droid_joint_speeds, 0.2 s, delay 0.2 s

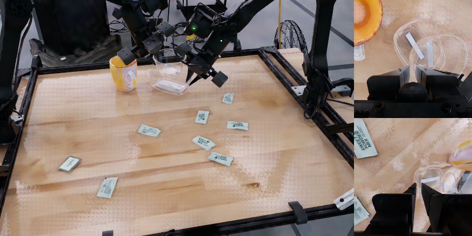R joints -19 98 55 -17 0 -71, 134 -90 55, 17 46 -87, 57 67 47, 9. L joints 21 115 97 -50 0 91, 164 16 122, 13 -36 -93, 31 -87 38, 8. Camera -758 120 616, 78 -15 -61, -18 -98 0

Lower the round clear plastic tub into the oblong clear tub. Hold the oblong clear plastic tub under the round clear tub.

[0.00, 0.03, -0.04, 0.07, 0.00, 0.00, 1.00, -0.01, 0.03, -0.12, 0.15, 0.00, -0.01, 1.00]
